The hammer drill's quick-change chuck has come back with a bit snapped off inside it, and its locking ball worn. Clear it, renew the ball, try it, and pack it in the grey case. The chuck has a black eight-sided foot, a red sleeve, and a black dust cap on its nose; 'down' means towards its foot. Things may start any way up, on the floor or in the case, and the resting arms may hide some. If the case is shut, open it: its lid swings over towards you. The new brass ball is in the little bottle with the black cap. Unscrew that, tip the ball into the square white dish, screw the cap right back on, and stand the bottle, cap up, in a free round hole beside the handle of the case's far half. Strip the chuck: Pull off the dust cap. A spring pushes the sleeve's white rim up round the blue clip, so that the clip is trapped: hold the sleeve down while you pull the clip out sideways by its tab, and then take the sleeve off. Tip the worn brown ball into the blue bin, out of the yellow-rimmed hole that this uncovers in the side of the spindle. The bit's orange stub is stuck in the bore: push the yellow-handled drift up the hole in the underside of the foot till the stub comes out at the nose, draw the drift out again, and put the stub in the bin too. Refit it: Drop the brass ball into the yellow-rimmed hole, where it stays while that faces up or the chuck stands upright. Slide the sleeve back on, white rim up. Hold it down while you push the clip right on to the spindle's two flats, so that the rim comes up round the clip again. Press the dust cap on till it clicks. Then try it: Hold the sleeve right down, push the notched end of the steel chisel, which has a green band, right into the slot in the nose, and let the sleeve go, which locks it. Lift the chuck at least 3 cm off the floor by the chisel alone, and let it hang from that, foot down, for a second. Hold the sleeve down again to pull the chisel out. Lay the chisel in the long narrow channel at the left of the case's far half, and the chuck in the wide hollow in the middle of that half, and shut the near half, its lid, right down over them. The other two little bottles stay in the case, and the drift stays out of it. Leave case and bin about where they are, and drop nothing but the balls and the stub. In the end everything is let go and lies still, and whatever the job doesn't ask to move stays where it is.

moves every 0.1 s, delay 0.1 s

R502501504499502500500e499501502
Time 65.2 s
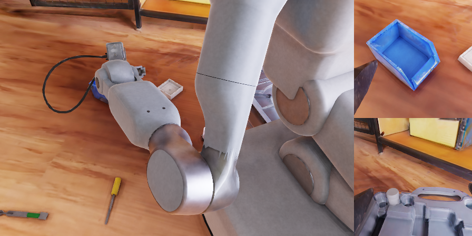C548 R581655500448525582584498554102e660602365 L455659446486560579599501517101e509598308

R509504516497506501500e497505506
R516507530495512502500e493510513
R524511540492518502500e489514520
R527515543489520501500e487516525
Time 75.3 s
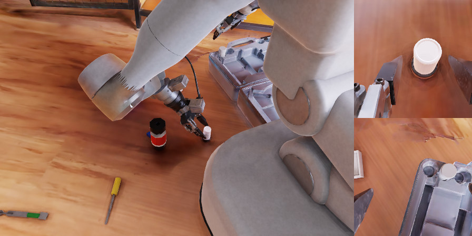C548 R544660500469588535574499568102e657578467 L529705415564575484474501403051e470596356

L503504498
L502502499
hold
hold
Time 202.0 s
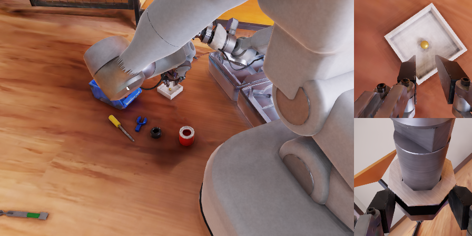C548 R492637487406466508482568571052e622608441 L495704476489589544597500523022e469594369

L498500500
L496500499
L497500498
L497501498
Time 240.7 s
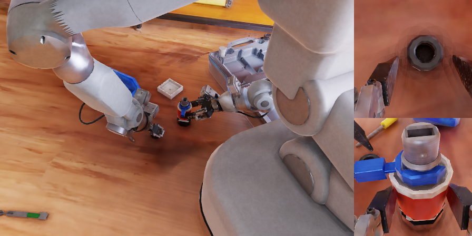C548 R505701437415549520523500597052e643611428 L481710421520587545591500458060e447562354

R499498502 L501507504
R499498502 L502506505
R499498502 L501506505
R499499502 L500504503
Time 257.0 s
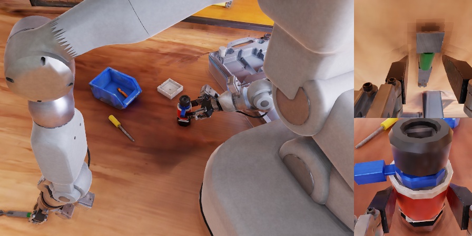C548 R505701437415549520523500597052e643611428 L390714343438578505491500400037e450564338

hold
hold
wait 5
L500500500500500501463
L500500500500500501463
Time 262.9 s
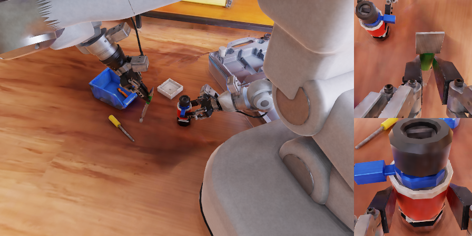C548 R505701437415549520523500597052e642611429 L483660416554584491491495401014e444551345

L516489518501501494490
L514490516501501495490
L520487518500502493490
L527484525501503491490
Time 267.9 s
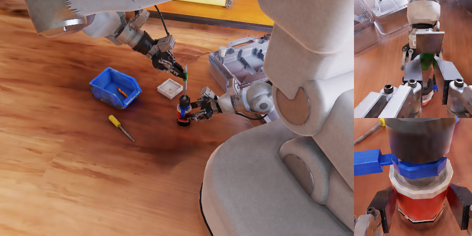C548 R505704438415549520523500597052e641612429 L509659438576564486482500402014e448562374

L499519500
L499523501
L500524501
L500522501
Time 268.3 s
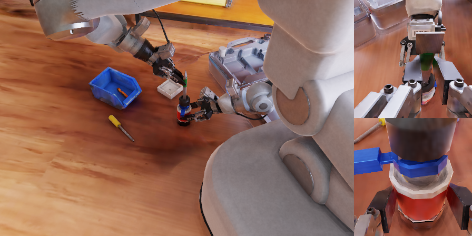C548 R505704438415549520523500597052e640612429 L509666438576564486481500402014e450565376

L499515501
L499511501
L499511501
L500511501
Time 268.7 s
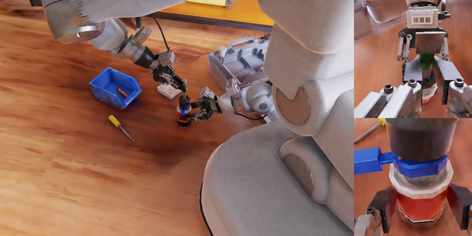C548 R505704438415549520524500597052e640612429 L509673438576564486481500402014e452569379

L500509501
L500507501
L499504501
L499503501
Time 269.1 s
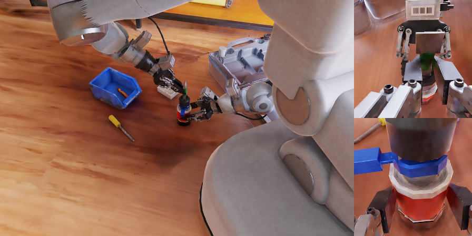C548 R505704438415549520524500597052e640612429 L509676438576564486482500402014e453570380

L500504501
L500505501
L500505501
L500502501
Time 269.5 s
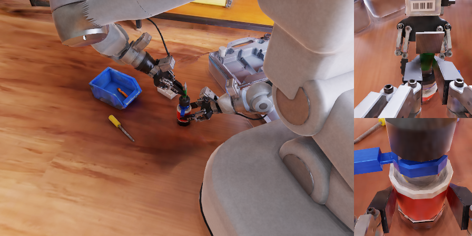C548 R505704438415549520524500597052e640612429 L509678438576564486482500402014e454571381

hold
hold
hold
R501500499500499500535
R501500499500499500535
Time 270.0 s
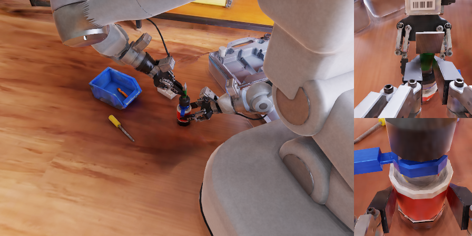C548 R505704438415549520523500597054e640612429 L509678438576564486481500402014e454571381

R500499500500500501530
R496495500500500502512
R495494499
R494493498
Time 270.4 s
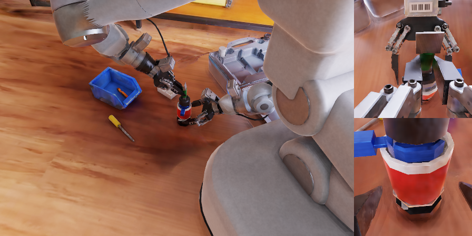C548 R506706438416550520523500597085e641612429 L509678438576564486482500402014e454571381

R494493498
R495493499
R496495499 L500500500
R497496499 L500500499
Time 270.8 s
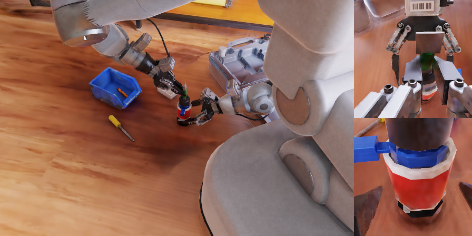C548 R506705438415549520523500597085e641612429 L509678438576564486482500402014e454571381

R498489500 L500490499
R498482500 L500481498
R498486501 L499476499
R498492501 L501477501
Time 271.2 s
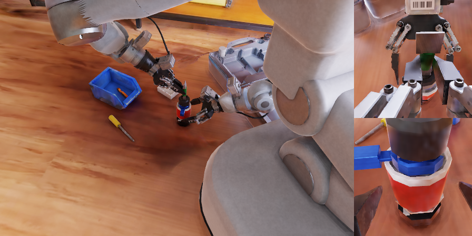C548 R505702437415549520523500597085e642611429 L509675437575565486482499402014e452569379

R499497502 L503479504
R499498503 L502485504
R500499503 L501487502
R500499502 L501487502
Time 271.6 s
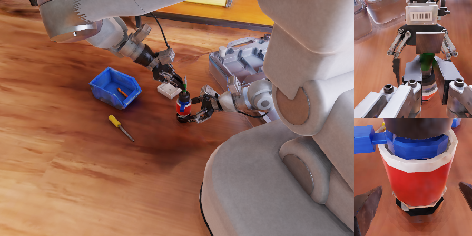C548 R505701437415549520523500597085e643611430 L509670437575565486482499402014e450566377

R499498502 L501486503
R499498502 L502486504
R499498502 L501487503
R499498502 L501487502
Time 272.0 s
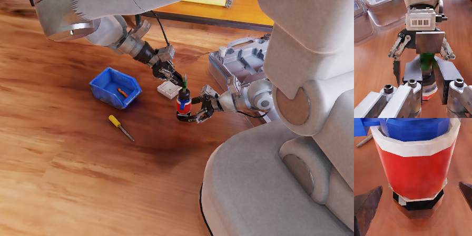C548 R505701437415549520523500597085e643611430 L509666437575565486482499402014e449565376

R499498502 L501489502
R499498502 L501492503
L501494503
L501494503
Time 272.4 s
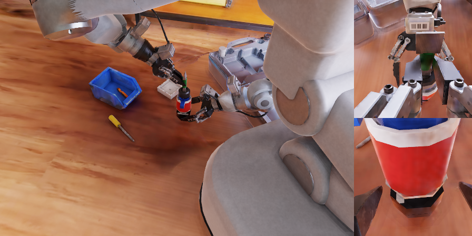C548 R505701437415549520523500597085e643611430 L509665437575565486482499402014e449564375

L501494503
L501494503
L501494503
L501494503
L501496502
hold
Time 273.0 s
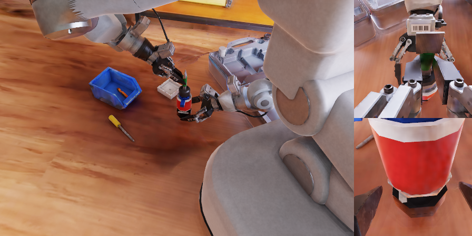C548 R505701437415549520523500597085e643611430 L509664437575564486482500402014e449564375

hold
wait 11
L500509500
L500519500
L500524499
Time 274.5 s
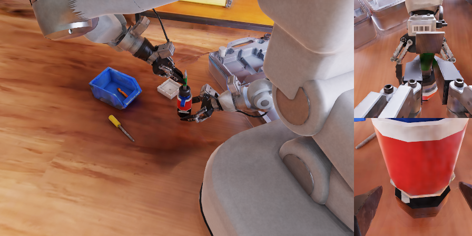C548 R505701437415549520523500597085e643611430 L509665438576564487482501402014e449564376

L499521497
L499517498
L499511499
L500510498
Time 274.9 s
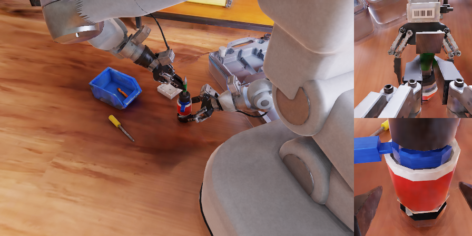C548 R505701437415549520523500597085e643611430 L509671438576564487482501402014e451568378

L500511498
L500512498
L500511498
L499511498
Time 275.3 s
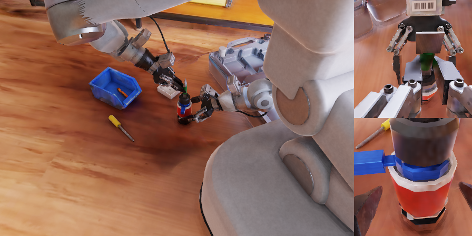C548 R505701437415549520523500597085e643611430 L509675438576564487482501402014e452569379

L500510498
L500508498
L500505498
L499504498
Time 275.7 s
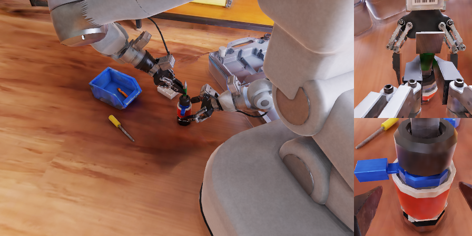C548 R505701437415549520523500597085e643611430 L510676438576564487482501402014e453570380

L499504497
L499504497
L499504497
L499504498
L499504498
L499504498
L499504497
L499504497
L499503498
L499503498
L499503498
L499502498
L499502497
L500502497
L499502498
L499502498
L500501498
L500501498
L499501498
R500500500500500500460 L499501498
R500500500500500500460 L500501498
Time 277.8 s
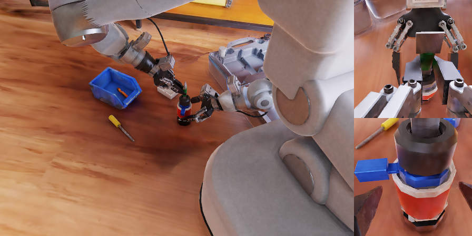C548 R505701437415549520523500597075e643611430 L510677438576564487482501402014e453571380

R500500500500500500460 L500501498
R500500500500500500460 L499501498
R500500499500500500460 L500501498
R500500499500500500460 L500501498
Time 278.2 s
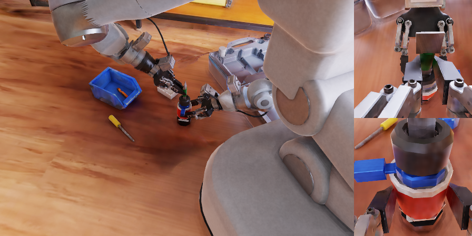C548 R505701438415549520523500597052e643611430 L509677438576564487482501402014e453571380

R500500499500500500460 L500501498
L500501498
L500501498
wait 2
R500508499
R500515499
R501514499 L500495499
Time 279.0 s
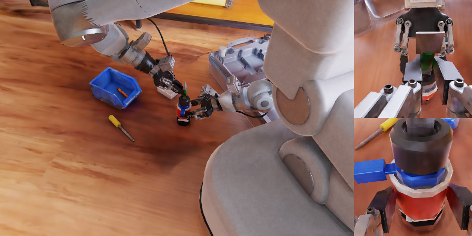C548 R505702438415548520523500597052e642611429 L509677438576564487482500402014e453570380

R502509499 L501490500
R503505500 L501487500
R503505500 L502486500
R503505500 L502475501
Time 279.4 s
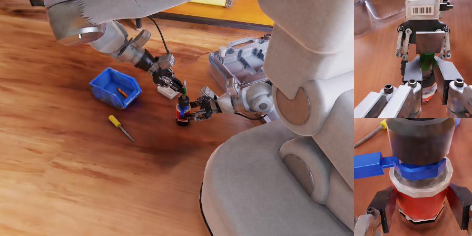C548 R504703438414548520523500597052e640612429 L509674437575564486482500402014e451568378

R503505500 L502465501
R504505501 L502468501
R504505501 L502469501
R504505501 L502465502
